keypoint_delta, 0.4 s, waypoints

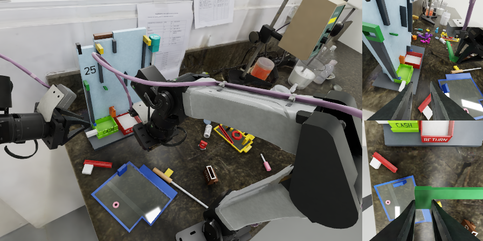R 4 478 326, -19 97 17, 79 5 62, 23. L -169 436 338, 66 45 60, 71 -15 -68, 26. Camera 597, 15 74 66, 98 -20 0

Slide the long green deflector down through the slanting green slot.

R496466471503496521457490502 L513457493523495458524532453
